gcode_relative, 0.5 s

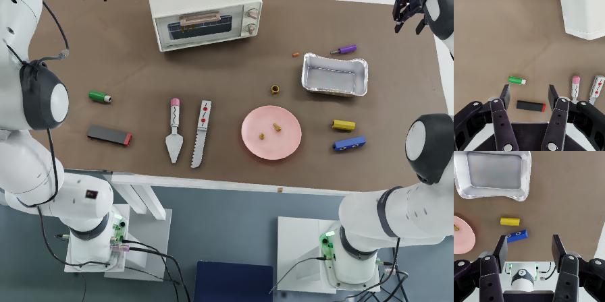R 499 -460 327, -9 2 -100, -2 -100 -1, 54. L 544 405 323, -7 -1 -100, 0 -100 1, 55. Camera -223 -1 1111, 38 1 -92, 7 -100 2

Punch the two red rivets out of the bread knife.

T1 G91 G1 X31.2 Y5.4 Z-42.8 A0.8 B0.7 C-11.4 S45.9
T2 G91 G1 X-35.4 Y-41.2 Z-35.7 A-0.3 B-4.1 C-0.6 S55.9
